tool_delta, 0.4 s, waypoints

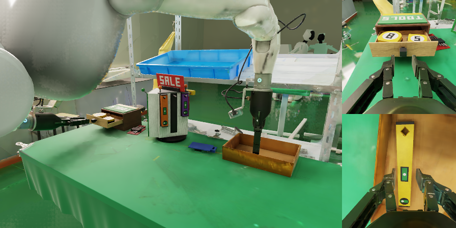R 316 386 794, -3 100 -9, 37 9 92, 38. L -408 339 1045, 57 24 79, 81 1 -58, 33. Camera 422, 0 28 96, 100 0 0

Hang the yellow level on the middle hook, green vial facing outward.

R502499513500500500501 L500500500500500500501
